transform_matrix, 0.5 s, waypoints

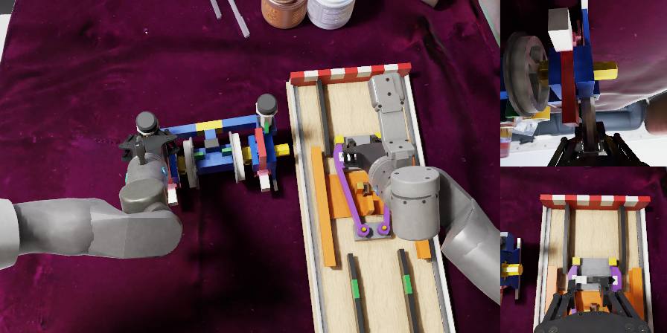R 503 -146 127, 60 13 -79, 21 -98 0, 29. L 504 196 119, 69 15 -71, -21 98 0, 18. Camera 126 13 1113, 32 2 -95, 6 -100 0
right matrix: 0.774 0.210 0.598 0.503 0.168 -0.978 0.127 -0.146 0.611 0.002 -0.792 0.127; gripper: 0.029
left matrix: -0.691 -0.215 0.690 0.504 -0.150 0.977 0.153 0.196 -0.707 0.002 -0.707 0.119; gripper: 0.018

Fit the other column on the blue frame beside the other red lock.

right matrix: 0.773 0.211 0.598 0.503 0.168 -0.978 0.127 -0.146 0.611 0.002 -0.791 0.127; gripper: 0.030
left matrix: -0.700 -0.022 0.714 0.504 -0.017 1.000 0.015 0.197 -0.714 -0.001 -0.700 0.118; gripper: 0.000
